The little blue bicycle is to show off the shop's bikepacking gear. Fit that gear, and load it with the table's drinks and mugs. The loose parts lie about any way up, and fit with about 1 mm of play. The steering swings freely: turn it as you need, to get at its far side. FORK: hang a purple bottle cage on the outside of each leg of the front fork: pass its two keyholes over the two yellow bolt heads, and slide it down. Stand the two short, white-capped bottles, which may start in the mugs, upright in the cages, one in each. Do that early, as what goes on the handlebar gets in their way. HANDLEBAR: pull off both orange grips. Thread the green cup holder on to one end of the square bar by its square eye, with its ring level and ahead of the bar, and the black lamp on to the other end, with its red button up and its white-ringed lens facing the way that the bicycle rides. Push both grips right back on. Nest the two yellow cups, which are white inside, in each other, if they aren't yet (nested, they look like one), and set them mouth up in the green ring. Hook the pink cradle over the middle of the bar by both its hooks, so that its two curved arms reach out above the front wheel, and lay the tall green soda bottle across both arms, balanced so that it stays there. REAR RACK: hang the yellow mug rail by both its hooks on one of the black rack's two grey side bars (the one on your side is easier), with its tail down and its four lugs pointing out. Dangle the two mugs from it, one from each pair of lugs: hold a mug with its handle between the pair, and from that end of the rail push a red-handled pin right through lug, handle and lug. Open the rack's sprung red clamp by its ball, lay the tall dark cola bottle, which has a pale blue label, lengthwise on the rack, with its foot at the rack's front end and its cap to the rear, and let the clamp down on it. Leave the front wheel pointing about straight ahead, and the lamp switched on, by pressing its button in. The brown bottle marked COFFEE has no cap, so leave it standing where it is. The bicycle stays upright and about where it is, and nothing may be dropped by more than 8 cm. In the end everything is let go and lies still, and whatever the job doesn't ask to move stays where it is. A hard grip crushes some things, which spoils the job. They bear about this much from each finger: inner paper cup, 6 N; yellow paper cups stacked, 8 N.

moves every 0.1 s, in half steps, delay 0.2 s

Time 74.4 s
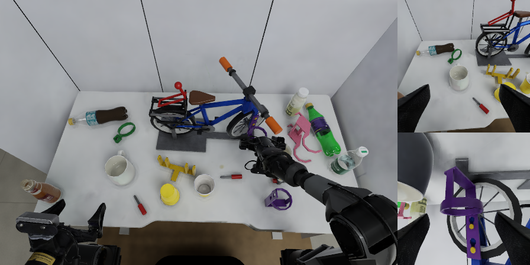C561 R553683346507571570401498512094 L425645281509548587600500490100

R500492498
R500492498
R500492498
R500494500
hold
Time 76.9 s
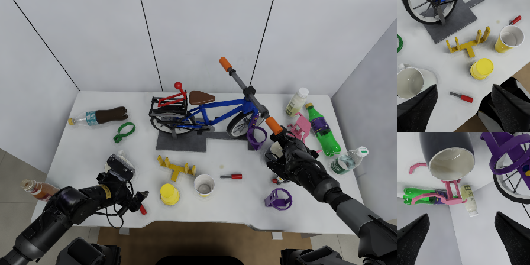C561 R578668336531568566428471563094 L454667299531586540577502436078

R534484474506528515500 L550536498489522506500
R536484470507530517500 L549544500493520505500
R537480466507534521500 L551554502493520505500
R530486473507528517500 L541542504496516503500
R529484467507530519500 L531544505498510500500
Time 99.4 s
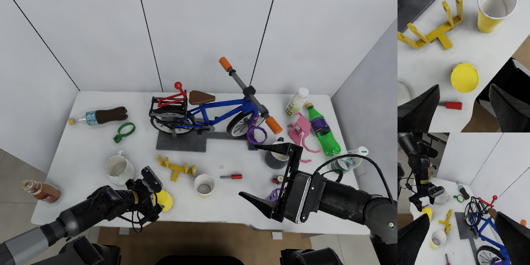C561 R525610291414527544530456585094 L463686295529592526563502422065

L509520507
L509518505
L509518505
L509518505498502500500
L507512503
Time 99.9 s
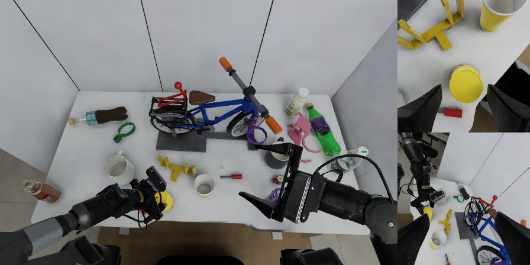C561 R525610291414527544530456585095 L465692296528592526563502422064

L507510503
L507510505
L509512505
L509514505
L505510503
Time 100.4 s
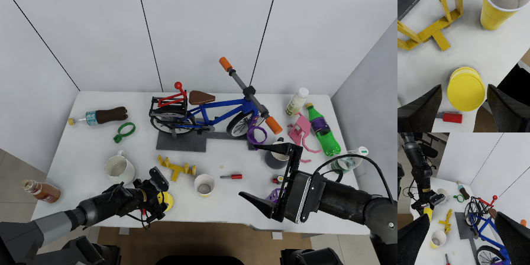C561 R525610291414527544530456585094 L466695297528593525562502422064

L504504499
hold
hold
hold
hold
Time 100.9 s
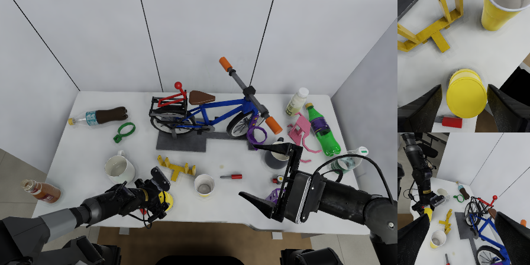C561 R525610291414527544530456585095 L466696298528593525563502422064

hold
hold
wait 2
L500500500500500502492
L500500500500500502492
L498500502500500502495
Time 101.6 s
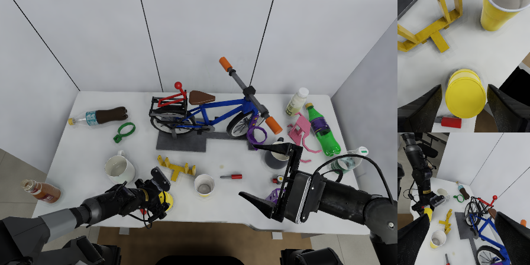C561 R525610291414527544530456585095 L466696297528593525562502422061

hold
hold
hold
hold
hold
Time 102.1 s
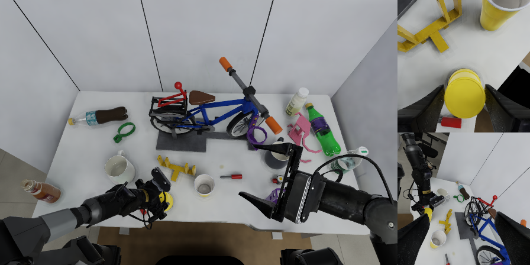C561 R525610291414527544530456585095 L466696297528593525562503421056

hold
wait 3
L500500498500500500505
L500500498500500500505
hold
hold
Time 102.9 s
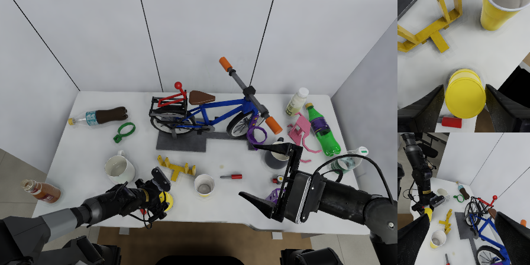C561 R525610291414527544530456585095 L466696298527593525562503422060

hold
hold
L500500500500500500494
L500500500500500500494
hold
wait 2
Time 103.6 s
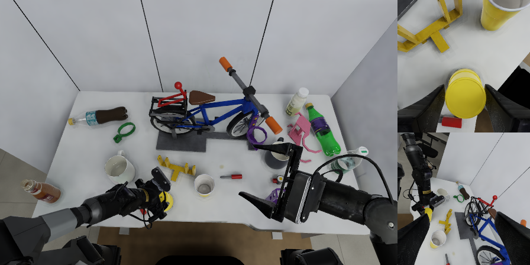C561 R525610291414527544530456585095 L466696298527593525562503422055

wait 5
L500500500500500500505
L500500500500500500505
hold
hold
hold
hold
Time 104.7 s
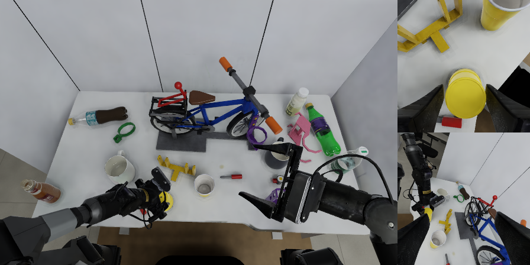C561 R525610291414527544530456585095 L466696298527593525562503422059

L500500500500500500494
L500500500500500500494
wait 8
L500500500500500500505
L500500500500500500505
hold
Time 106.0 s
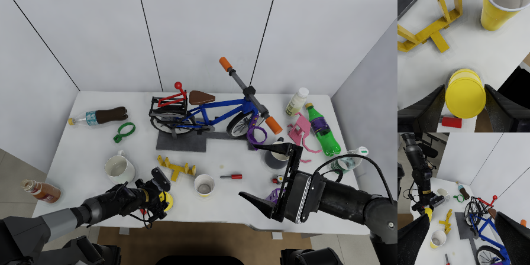C561 R525610291414527544530456585095 L466696298527593525562503422055

hold
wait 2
L500500500500500500494
L500500500500500500494
hold
hold
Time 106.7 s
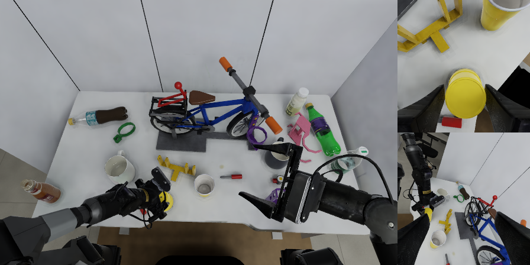C561 R525610291414527544530456585095 L466696298527593525562503422055

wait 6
L500500500500500500505
L500500500500500500505
hold
hold
hold
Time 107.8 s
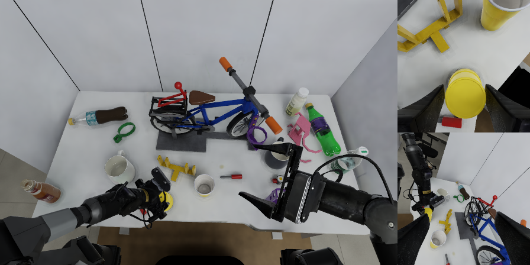C561 R525610291414527544530456585095 L466696298527593525562503422057

hold
L500500500500500500494
L500500500500500500494
hold
hold
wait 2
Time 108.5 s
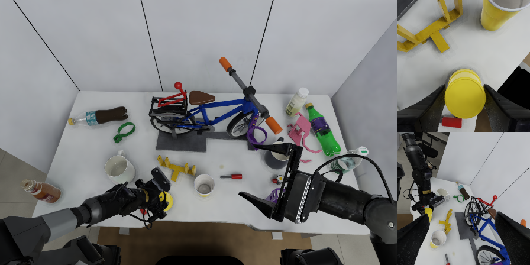C561 R525610291414527544530456585095 L466696298527593525562503422052

hold
hold
hold
hold
L500500500500500500505
L500500500500500500505
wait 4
L500500500500500500494
L500500500500500500494
hold
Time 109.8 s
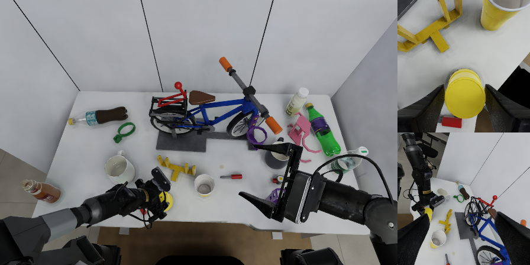C561 R525610291414527544530456585095 L466696298527593525562503422055

hold
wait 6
L500500500500500500505
L500500500500500500505
hold
hold
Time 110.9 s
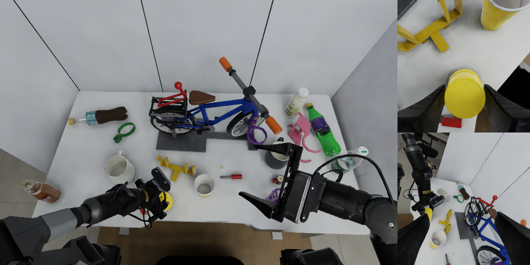C561 R525610291414527544530456585095 L466696298527593525562503422055

hold
hold
L500500500500500500494
L500500500500500500494
hold
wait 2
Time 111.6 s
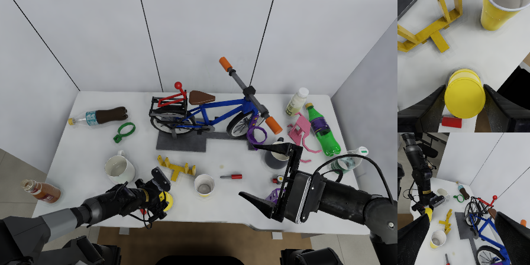C561 R525610291414527544530456585095 L466696298527593525562503422051

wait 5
L500478500
L500458500
L500438500
L500430500
L502452500
L502474498
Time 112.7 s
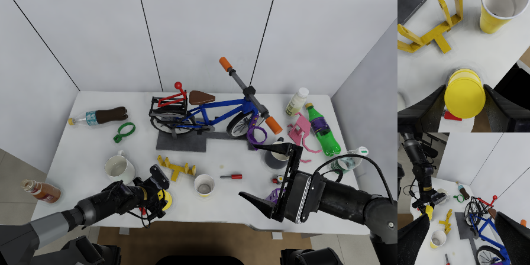C561 R525610291414527544530456585095 L466688298527593525562503422051

L502490498
L502494500
L504494501
L504494501
L504494501
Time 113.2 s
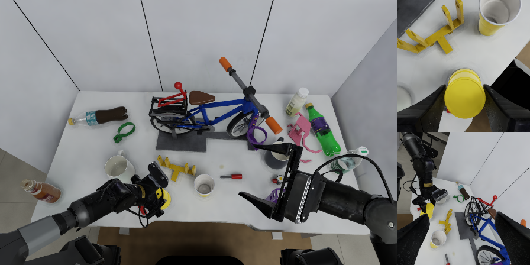C561 R525610291414527544530456585095 L466686297527593524563502422051

L502496502
hold
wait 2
L514488500499498494500
L526478500498496486500
L542462499494492477500
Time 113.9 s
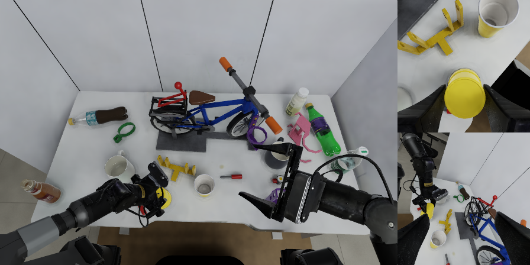C561 R525610291414527544530456585095 L466684298528593525562503422051

L552450498493490471500
L559440499493488467500
L560436497490488465500
L558432497490490463500
L556428495490492463500
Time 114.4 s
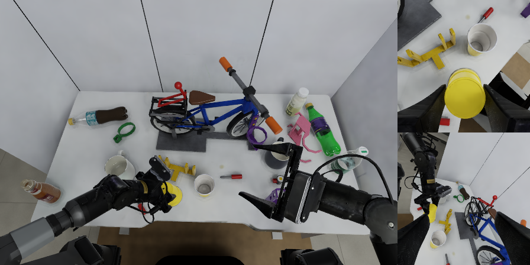C561 R525610291414527544530456585095 L475676298541588525566490426051

L552424496492492463500
L550420498492490463500
L547418501492490463500
L544416499490492463500
L542414499490494463500
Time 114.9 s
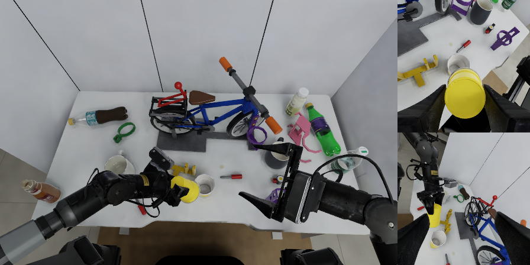C561 R525610291414527544530456585095 L486660298561575524566469431051

L538412500492492463500
L535412503492492461500
L531410503492492461500
L529408506492492461500
L527406506490492461500
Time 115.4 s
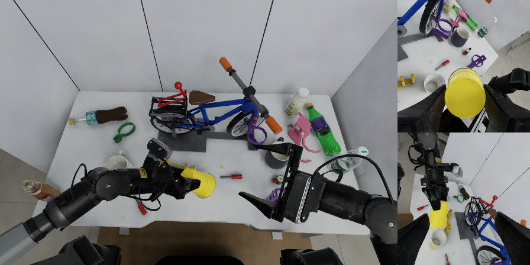C561 R525610291414527544530456585095 L495641297579557523557447437051

L523406506490492463500
L521404507490492463500
L517404503490494463500
L514402502490496461500
L510410500490496465500
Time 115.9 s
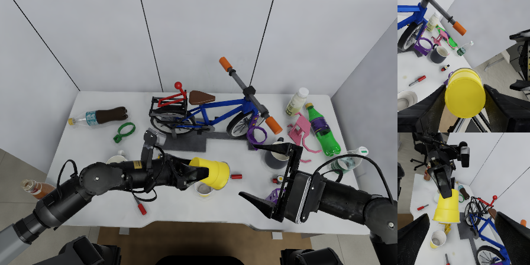C561 R525610291414527544530456585095 L501623298590537524543430443051

L508418497493498469500
L504448499497498480500
L502474502498498488500
L499490504
L499494506
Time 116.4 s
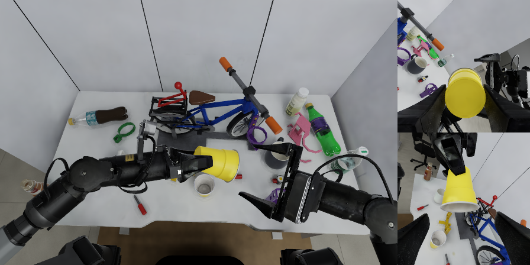C561 R525610291414527544530456585095 L503610297595521523530421447051

L499496506
L499498506
L499498506
L499500506
L499500504
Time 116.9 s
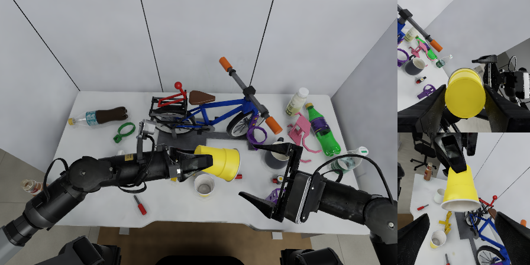C561 R525610291414527544530456585095 L503609297595520524530421447051

hold
hold
hold
R494502503500500500490
R489504506500500500490
R485506510500502500495
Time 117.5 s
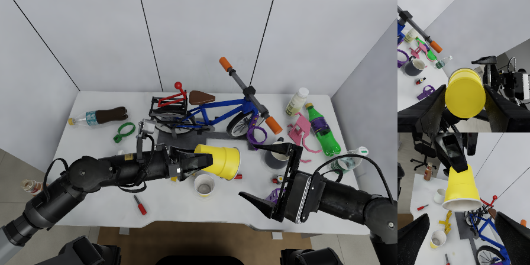C561 R525610291414527544530456585092 L503608297595519524529421447051

R484510515
R482512517
R482514517
R480516517
R482516517
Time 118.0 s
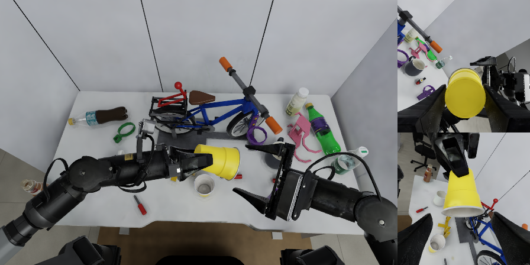C561 R521610292414526543529456585085 L503608297595519524529421447051

R486516514495504497500
R488516512497504496500
R488514512
R488512512
R486512512
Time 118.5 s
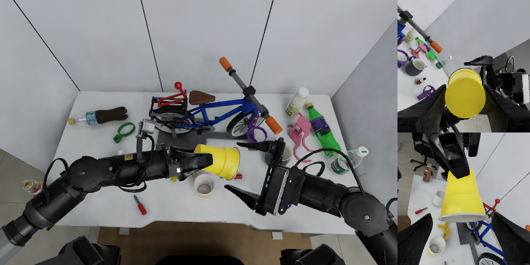C561 R517612294414527544529456585085 L503609297595519524529421447051

R491510509
R497510507
R501508506
R501508504
R501508504
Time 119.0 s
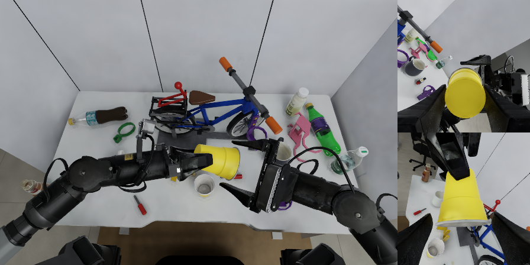C561 R515612295414527544530456585085 L503609297595519524529421447051

R501508504
R503508504
R500506502
hold
hold
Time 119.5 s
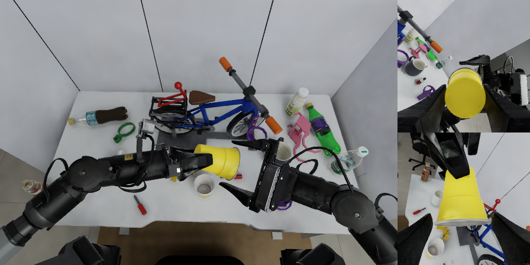C561 R515613296415527544530456585085 L503609297595519524529421447051

hold
hold
R500500500498500500492
R500500500498500500492
hold
hold
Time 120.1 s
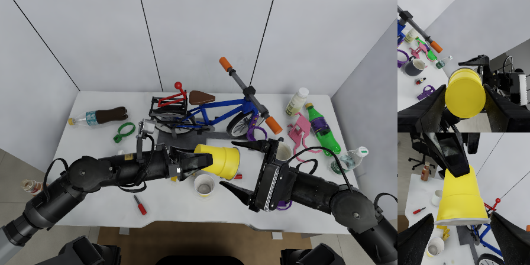C561 R515613296415528545530457585078 L503609297595519524529421447051

hold
hold
R500500498500500500494
R500500498500500500494
hold
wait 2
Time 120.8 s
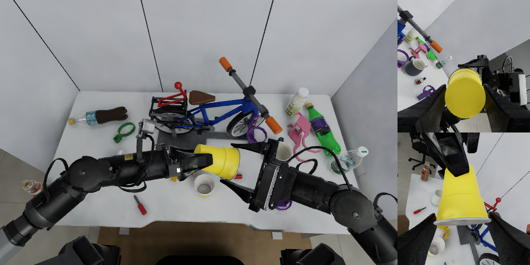C561 R515614296415528545531457585073 L503609297595519524529420447051

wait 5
R500498500502500500505
R500498500502500500505
hold
hold
hold
hold
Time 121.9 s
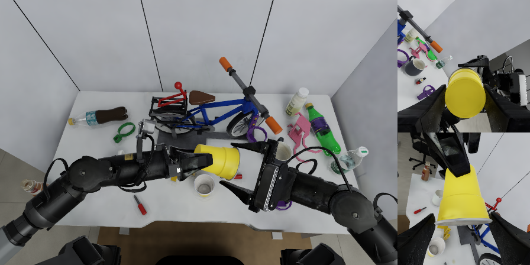C561 R515614296415528545530457585077 L503609297595519524529420447051

R502500500500500500494
R500500500500500500494
hold
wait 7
L500500500500500500524
L500500500500500502524
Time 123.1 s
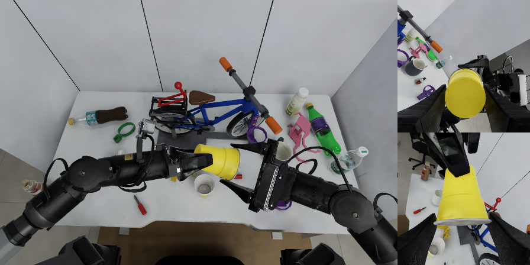C561 R515614296415528545530457585073 L503609297595519524529420447051

L500500500500500502513
hold
hold
hold
hold
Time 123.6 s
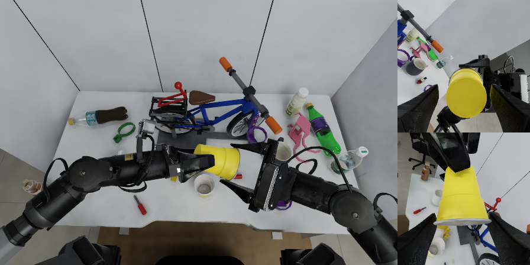C561 R515614296415528545530457585073 L502609297595520524530421447074

L487498496
L472496492
L464496487
L463498484
L469502485
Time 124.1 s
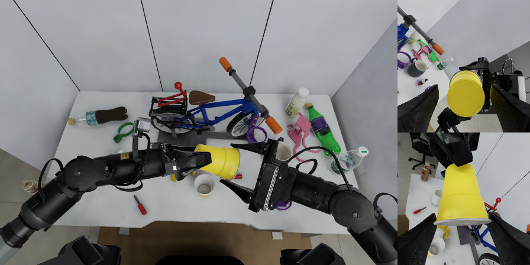C561 R515614296415528545530457585073 L499607298595519526530421447074

L476504488
L484506490
L486506490
L486506490
L484504488
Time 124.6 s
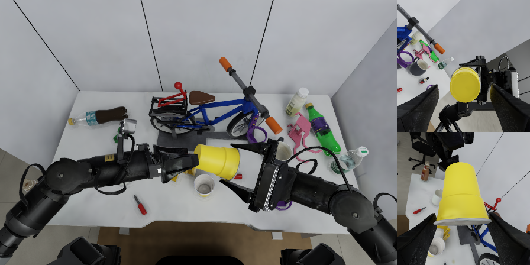C561 R515614296415528545530457585073 L494606297595519526531421447074

L482504489
L486504488
L492504489
L497504492
L499504494
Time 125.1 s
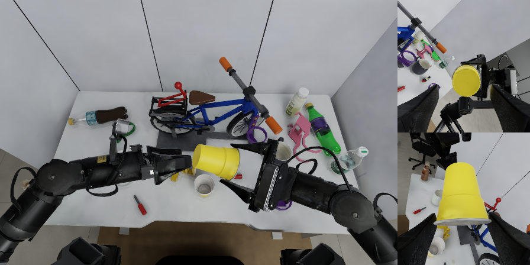C561 R515614296415528545530457585073 L491606296595520525531421446074

L499504494
L501504494
L499502494
L499500496
hold
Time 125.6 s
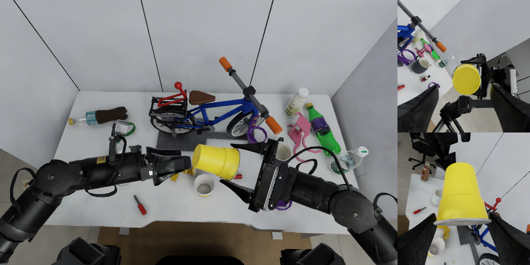C561 R515614296415528545530457585073 L491606295595520525531421447074

hold
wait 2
R498510502503498493500 L486508498503496506500
R496520503506496487500 L471516494508492511500
R492532503511492478500 L450530494511486519500
R489540506513490470500 L436542494512480526500
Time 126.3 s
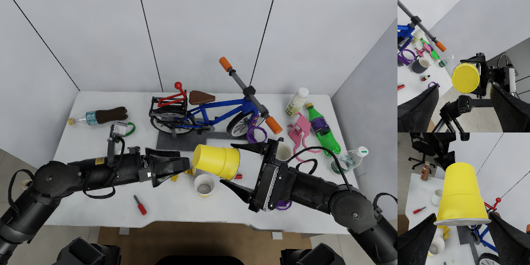C561 R515614296415529545529455584073 L489607295594521526532422446074

R489544508517488467500 L428552495513476528500
R489538508519486467500 L425554498511472531500
R491526507518488475500 L438546502510476525500
R491522506518488475500 L438546502508476525500
R491524506520486473500 L433548500510476527500
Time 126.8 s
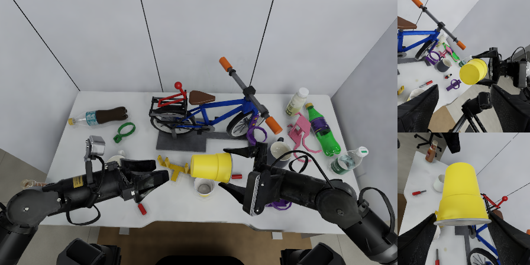C561 R513623297420542542511442581073 L475615292584533542553436445074

R491518506519488477500 L443544501506480523500
R491520507518486475500 L439546499508478525500
R491522507522486472500 L433546498510476527500
R493516507519488477500 L443538501508478523500
R493520509519486477500 L439538501508478525500
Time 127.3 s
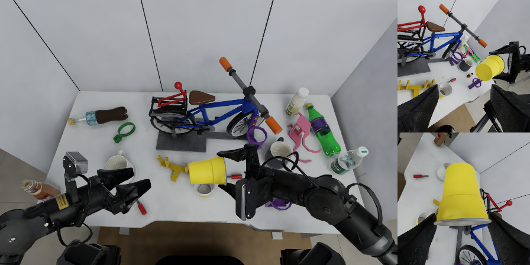C561 R512629297424552540492432573073 L463623290571542557570450449074

R492522511520486475500 L431540501510474527500
R491514507519488479500 L443534501510478523500
R491518509521486477500 L439534499510478525500
R492520513522486474500 L431536499511474529500
R492514511517488479500 L443526501509478521500
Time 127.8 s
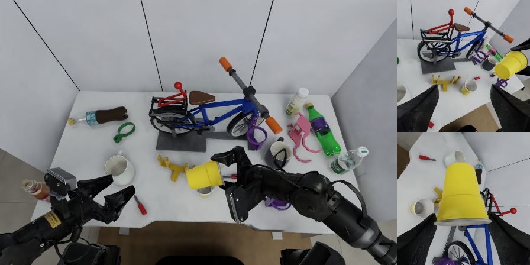C561 R511635298431560540473427563073 L452630289555547569584467457074

R492516511519488477500 L437528500510476523500
R492518511522484474500 L429530497510474527500
R493514509517488479500 L441522499509480521500
R494516513519486477500 L439520497507478521500
R492520513522484472500 L435520496509474521500
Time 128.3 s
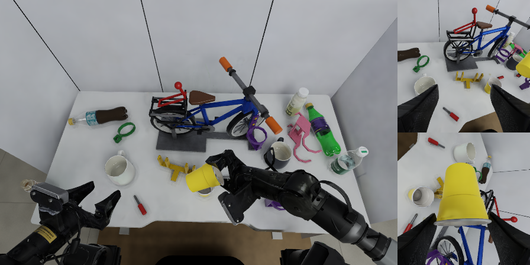C561 R509640300438567541454426549073 L439636288534550580594486469074

R492528513525480468500 L434520494509474521500
R492530515527480465500 L436518494509474521500
R492530515527478465500 L457510497506482513500
R492530515527478463500 L476502500503488506500
R492530515525478464500 L490498504502494502500
